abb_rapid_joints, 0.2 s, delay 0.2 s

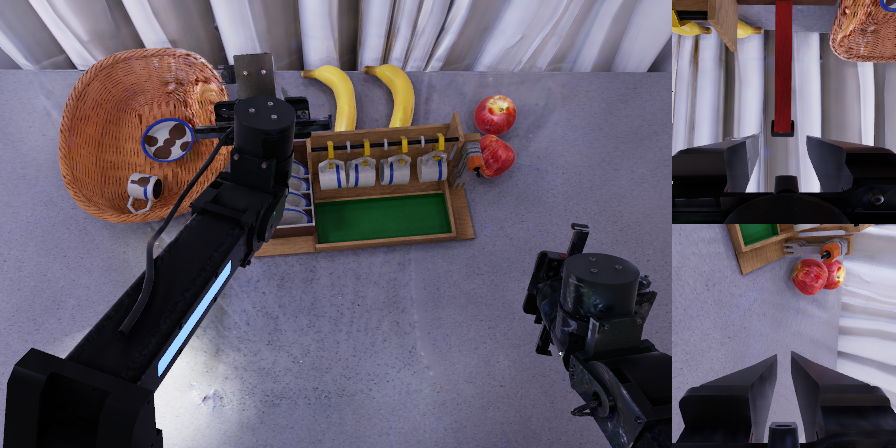R joints 3 69 40 -14 15 101, 343 -275 200, 71 -20 -68, 66 -16 74, 11. L joints -23 123 92 8 -21 -10, 592 71 254, 93 0 -36, -1 100 -1, 45. Camera 156 18 804, 40 -5 -92, -9 -100 1
T_ROB_R: MoveAbsJ [2.9,69.3,39.7,-14.3,15.3,100.9], vmax, fine, tool0;
T_ROB_R: g_MoveTo 10.8;
T_ROB_L: MoveAbsJ [-23.5,122.7,92.4,7.8,-21.0,-9.6], vmax, fine, tool0;
T_ROB_L: g_MoveTo 44.8;

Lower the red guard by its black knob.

T_ROB_R: g_MoveTo 10.3;
T_ROB_L: MoveAbsJ [-22.3,128.7,100.1,6.4,-20.1,-9.0], vmax, fine, tool0;
